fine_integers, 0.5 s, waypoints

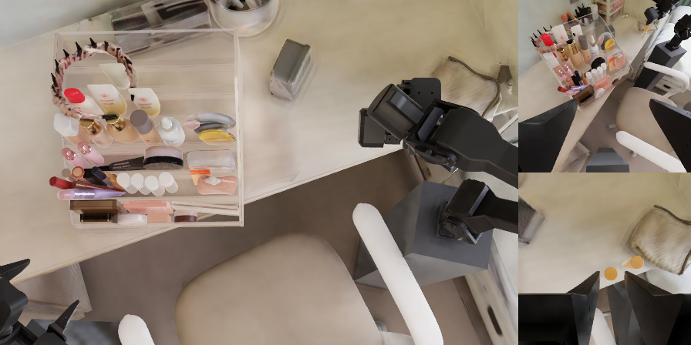R 186 -352 122, 44 -18 -88, -35 -93 1, 29. L 94 258 292, 42 -65 -63, -84 -54 0, 86. Camera -53 5 1179, 22 -8 -97, -34 -94 0
18597,-35229,12245,29067,-5297,7370,2928,9426,25754,29178,22095,-12092,10480,8600

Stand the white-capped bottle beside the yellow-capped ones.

18546,-35093,14910,29025,-5364,7429,2967,9550,25557,28951,22240,-12215,10209,8600
